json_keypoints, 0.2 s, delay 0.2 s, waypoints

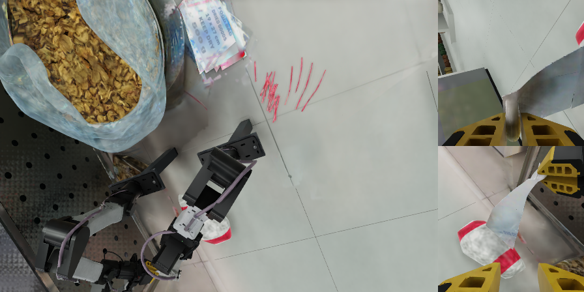R -206 68 519, -56 62 -55, 62 75 21, 26. L -295 216 477, -69 -49 -53, 43 31 -85, 8. Camera 256 -500 1303, -22 33 -92, -40 -89 -23
{"right": {"points": [-137.9, -6.2, 584.6, -219.9, 50.3, 513.8, -191.2, 85.0, 523.3]}, "left": {"points": [-212.0, 275.2, 541.2, -288.4, 220.7, 465.1, -300.7, 211.9, 489.0]}}

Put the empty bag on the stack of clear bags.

{"right": {"points": [-138.7, -6.5, 584.7, -220.4, 50.5, 514.0, -192.2, 84.7, 523.6]}, "left": {"points": [-194.1, 241.5, 552.9, -272.0, 163.7, 504.1, -277.1, 159.6, 522.9]}}
